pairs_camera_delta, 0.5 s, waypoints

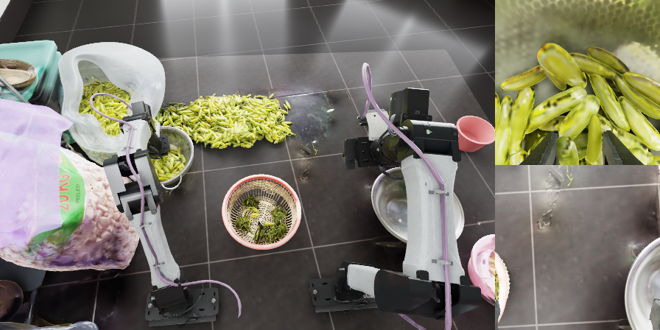R 291 -25 688, -2 7 100, 100 -8 2, 90. L -322 -37 1014, -4 33 94, 97 -23 12, 26. Camera 892, -2 -52 -86

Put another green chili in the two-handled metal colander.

R: position x=+0 y=+0 z=+0 | L: position x=+30 y=-23 z=-79 rotation rx=-1.3 ry=+8.3 rz=+15.7 grip=-1
